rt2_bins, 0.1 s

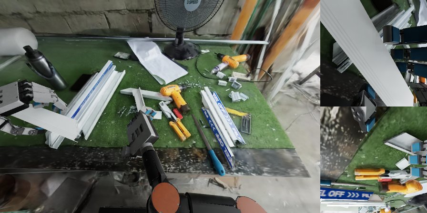R 499 -139 45, 11 -56 -82, -99 0 -14, 110, tips -101 -44 146, -146 -177 140, -112 -187 140, -88 -210 136. L 523 259 169, 8 -7 -99, 92 -39 10, 37, tips -103 50 143, -111 134 142, -73 132 134, -27 109 93. Camera 290 -193 582, 59 3 -81, 2 -100 -2

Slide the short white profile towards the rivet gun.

0 123 127 128 128 128 128 57 128 128 128 128 128 128 128 128 128 128 128 128 128 128 128 128 128 128 202 128 128 128 128 128 128 128 128 128 128 128 128
